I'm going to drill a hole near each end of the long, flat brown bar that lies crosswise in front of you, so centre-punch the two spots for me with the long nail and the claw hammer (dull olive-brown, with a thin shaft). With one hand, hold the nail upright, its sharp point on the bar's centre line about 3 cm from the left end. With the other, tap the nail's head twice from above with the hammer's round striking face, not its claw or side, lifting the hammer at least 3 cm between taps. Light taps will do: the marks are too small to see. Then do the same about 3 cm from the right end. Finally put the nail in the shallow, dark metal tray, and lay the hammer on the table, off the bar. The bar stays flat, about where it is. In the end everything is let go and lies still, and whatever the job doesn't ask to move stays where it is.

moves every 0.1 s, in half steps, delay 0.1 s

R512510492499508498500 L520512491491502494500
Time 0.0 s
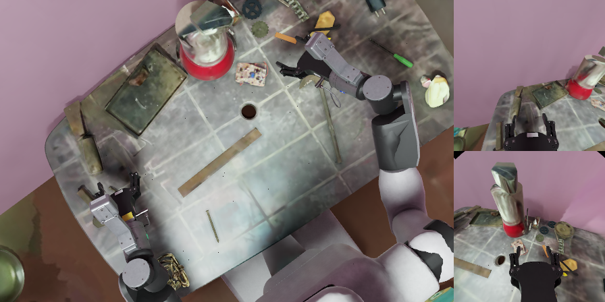C587 R540784328435557549561501579071e608776225 L435781251462556574589499546071e490774135

R520518484497514495500 L540524480482504491500
R531530471494520495491 L562530474477506487488
R540536466494526495491 L577538467469506483488
R545542459491530494487 L583548455460508484485e395460477
R546544457491530494491 L598558445452512482490e398460497
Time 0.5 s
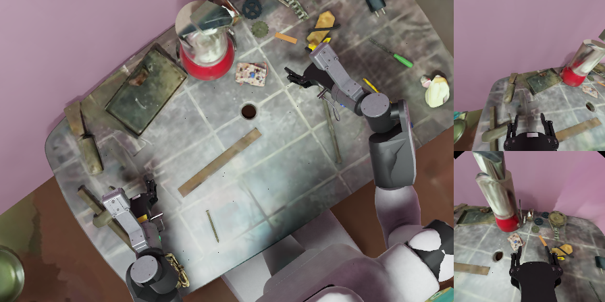C587 R547790323447562558574500567062e605777214 L447788246472572564590496544058e483771134

R546544457489530495488 L614568436445514480486e373442509
R544546455487530495492 L620574430441514477490e298376527
R543544456489530495489e479484434 L619580419434514478487e273330561
R543542456489530495492e482480435 L598590399428510484491e302318597
R544544455488528496489 L573586397430506490486e361346612
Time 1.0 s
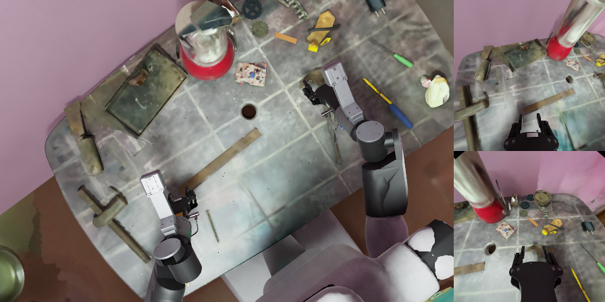C587 R560801314469570565590500543045e599775196 L474799239494591541593490534037e455756139

R539540458489528498492 L561578405436504491490e413382618
R534534465491522497492 L543558432451504495491e455424601
R526528470492516496495 L528534471470506499500
R514516485496508498500 L517514493487502499500
R501506494 L503504501
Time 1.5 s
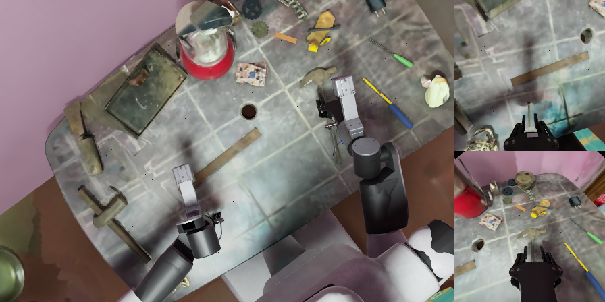C587 R569809306484575564597500524033e599771187 L490813223504600502594495533023e439737160

hold
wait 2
R500522500494500499500 L499520496494500499500
R501540502492502498500 L502536492491500497500
R499528503 L504528492493500497500
R499524503496500498500e526504516 L504522492493500497500e494478523
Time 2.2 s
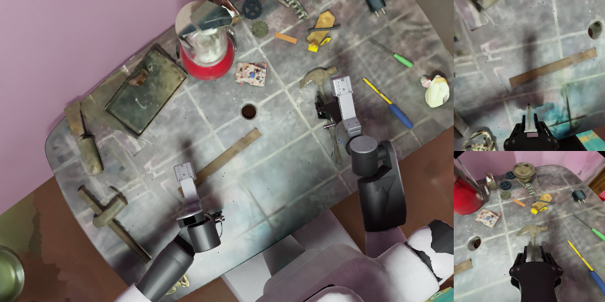C587 R569814305485578561597500524033e600771188 L490818223505600498594496533022e439738162

R501526502494500499500e534504521 L504524495493500497500e490472528
R504526502495500496500 L492520498494500502500
R501516502 L499512498
R498512501497500499494e522502514 L502510499497500499493
R501512502497500499494e529500517 L502512499496500498493e497484517
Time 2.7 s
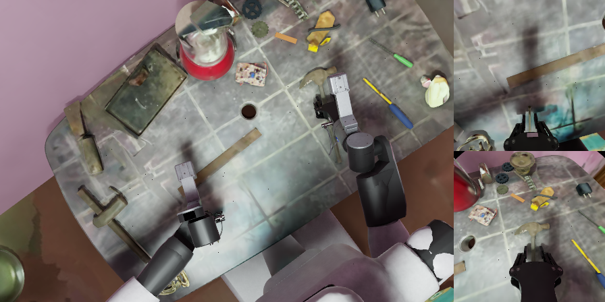C587 R569820306486580558597501523032e603772191 L490822221506600493594496534021e439735166

R504514502 L503514498e495480518
R500514500497500499500 L496510501
R500514500 L498510501497500499500
R501510502497500499500e527500518 L500510500
R501506502e535498520 L500508500
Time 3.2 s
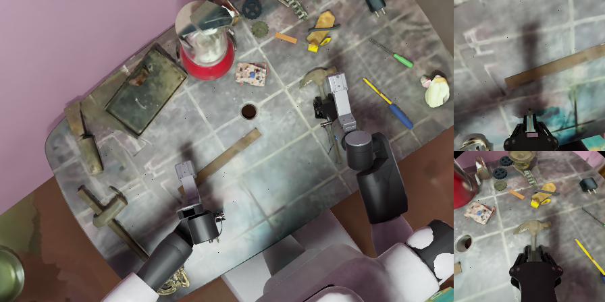C587 R569823306486581556597501522028e606773194 L491825221508599491594496534016e439733169

R504502502499498496473 L502506499499500498485e498490511
R500502500501498497473 L502506499499500498485e498490511
R497500499500500500485 L499504498498500501493
R500500500500500500489 L499504498498500501493
R500500500500500500489 L499504498500500500493
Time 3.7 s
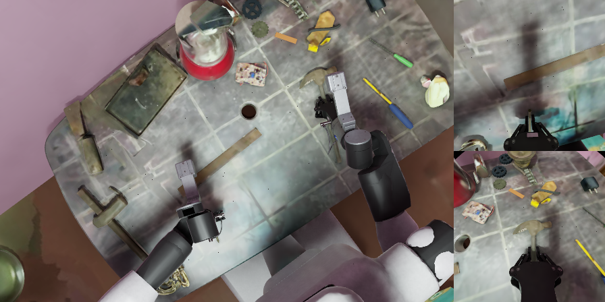C587 R569824306487582556597500523012e610772196 L491825221508599491594496534007e438732170

R500500500500500500489 L501504497
L501504497
L501504497
L501504497
L501504497
L501504497
L501504497
L501504497
L501504497
L501504497
L501504497
L501504497
L501504497
L501504497
R499482498 L499486498
R495462496499500503490 L499468498
R478444489499496513490 L497458507509500503493
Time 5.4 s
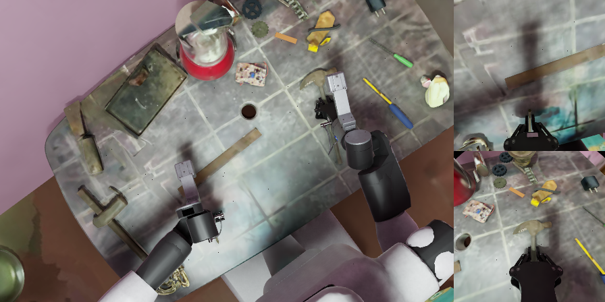C587 R569822305487583555597500523012e610772196 L490823221508599490594496534007e438731170

R464438479496492519490e517494500 L501458512518502505493
R450442462493490525490e521492495 L498466511525502507493e486472476
R443444452490488528490 L494470519533502509493e485472471
R433448441487486533490 L491478516535502512493
R432450440485484535490 L493482515538502513493
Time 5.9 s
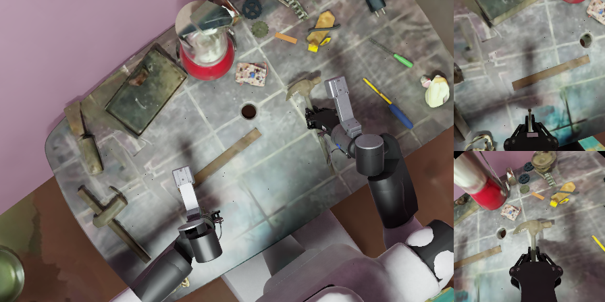C587 R555808294463581545592525531012e613771195 L487815226499599513594496533007e435727163

R432454440484484533490 L498488511537504511493
R432454440482484534490 L497490509536502510493
R428454438479484534490e528492512 L497490509536502510493
R431454438480484531490 L497490509534502511493
R427454436478484532490 L497490509534502511493
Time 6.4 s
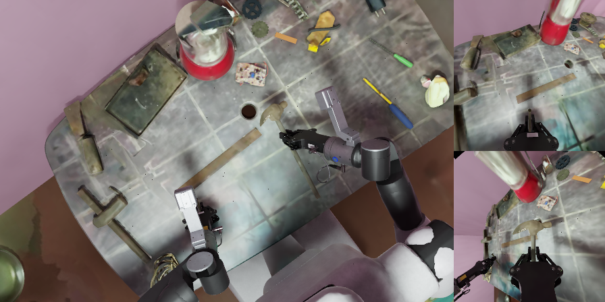C587 R536797277432570522573559535012e620769196 L483810233487587548595497530007e435728152

R423452437477484533490e503504515 L497492509536502510493
R423454437475484531490e507506524 L496494508536502510493
R424456435474484530490 L491496508534500511493
R424454435472482529490 L488498511535500512493
R422450435470482530490e510508546 L489498512535500512493
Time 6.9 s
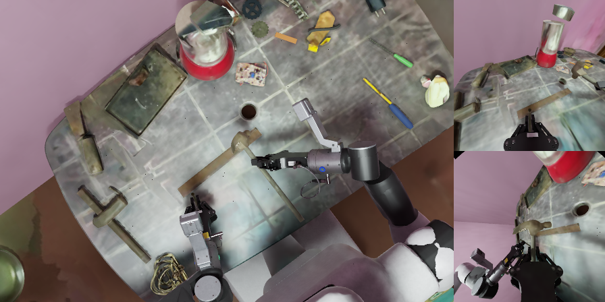C587 R517785259413550496547584526012e620770200 L481805238479561577596498528007e437732146

R423450437470484528490e518506555 L488500511534500511493e518534483
R425458430470482523490 L489498512535502512493e520538484
R425456433470482523490 L486500512534500511493
R425454437468484524490e482514544 L487500513534500511493
R437466446473486521490e490510546 L490506514528500510493
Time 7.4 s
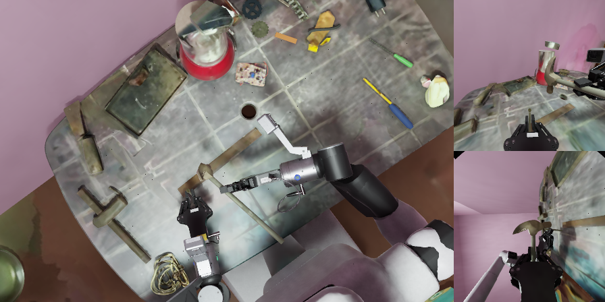C587 R497773243407523472523597504012e617773208 L477802243475528593597499526007e441740144

R452482451479486515490 L491514511523500509493
R468494471485492510490 L496518508513500505493e525534490
R481502486493496507490 L497524502506500501493e524530481
R491504494e509498520 L499516498
R495496496e515496521 L499506498
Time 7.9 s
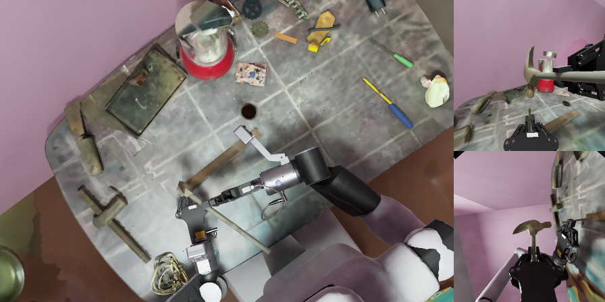C587 R488772235407510463514599491012e614775213 L476805245475512596597500526007e446748144

hold
R499494498
R499494498
R499494498
R499494498
R500494500
R500494500
R499494498
R499494498
R499494498
R500494500
R499494498 L498508501
R497494499 L498514501
R497494499 L498514501
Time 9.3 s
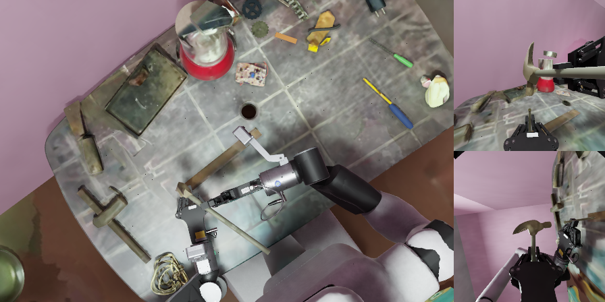C587 R488772234408510463514599491012e616774216 L476806245475512596597499526007e446748144

R498492501e514496524 L498512501
R500492500e516494528 L498512501e511510488
R501494497 L498512501e511512485
R499558498 L497510495
R499626498 L497510495
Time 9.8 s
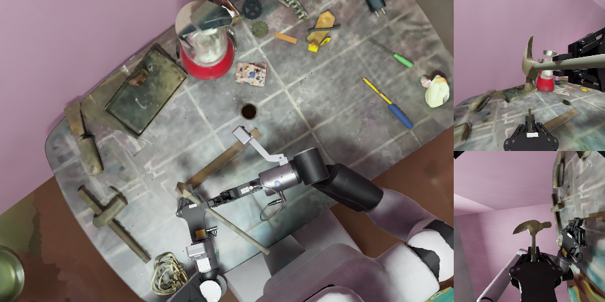C587 R487772234408509463512599492012e618774219 L476807246475511596597499525007e448750143

R502600499497500495490e503500501 L497510495
R501526497495500496490e509498513 L497510495
R503462501 L497508495
R503412501 L497508495
R501410502 L497508495
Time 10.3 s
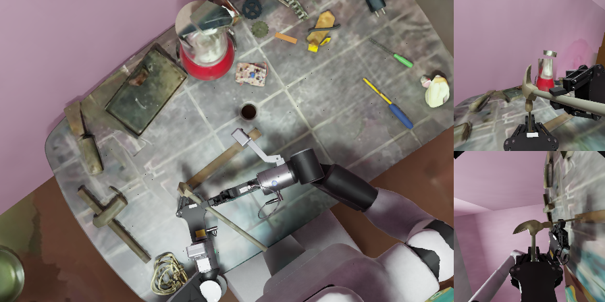C587 R487780234408511463515598490012e617774218 L476807246475511596597499525007e448751142

R500442500 L497508495
R499544503e506498505 L498508497
R499620503e501500497 L498508497e507504488
R503602498 L498508497e507504488
R502528496 L497508495
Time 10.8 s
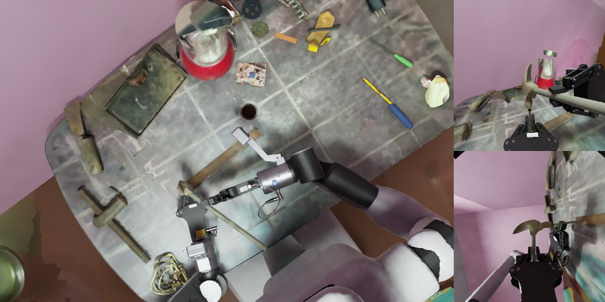C587 R487784235408509463513599492013e618774220 L476807246475511596597499525007e449751141

R502460499 L498508497
R502410499 L498508497
R500410500 L498508497
R500444500 L498508497
R501478502 L498508497
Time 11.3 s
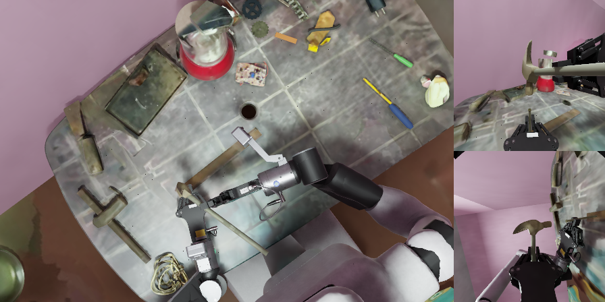C587 R487772234408510463514599491012e619773221 L476807246475511596597499525007e449751141

R499490503 L498508497
L498508497
L498508497
L498508497
L498508497
L498508497
L498508497
L498508497
L498508497
L498508497
L498508497
L498508497
R506490505 L503490501
R513482508 L508472504498502501493
R533482526 L531462525500510500493
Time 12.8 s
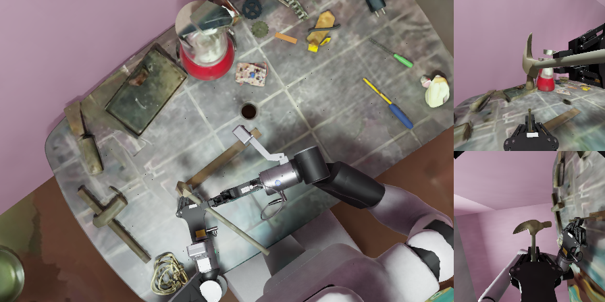C587 R488769235408510463514599491012e620773223 L476807246475512596597500525007e449751141

R552488540 L553460546502516499493
R571498558 L573470561503520498493
R583502564 L586480569504524499493e515526536
R589508573e578440543 L591488576503526501493e521532541
R591510573502502499490e579430548 L585494575502524499493
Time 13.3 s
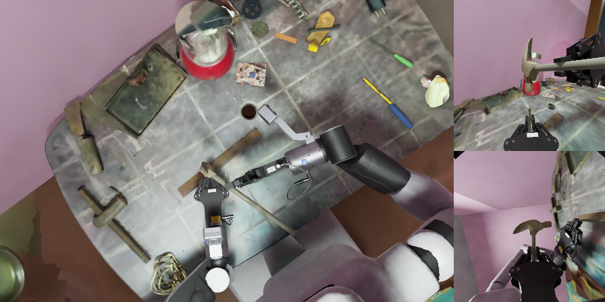C587 R504765248408508462512599491012e631766228 L492802258492513599600500509007e449753147

R592516570 L588492575503524501494
R591516569 L586492577504524502494
R578514565e541446528 L575496567503522501493
R568516557e535448530 L564500558503518501493e528520541
R547524533 L543504541503512501493e524518525
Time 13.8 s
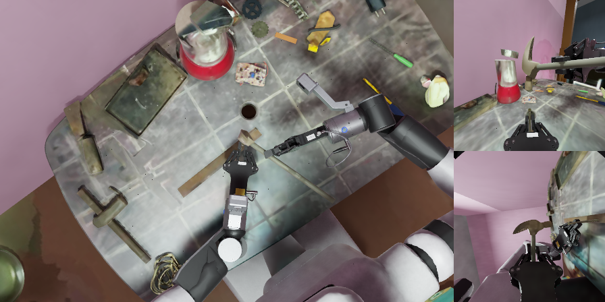C587 R525767265407508463512599492012e645752236 L514803275513513598599500487007e455759160

R526522521 L524510525502506499494
R511512509e506490508 L510506510
R503502505e507488510 L503498505
R502504496 L502494503
R501504497 L502494503
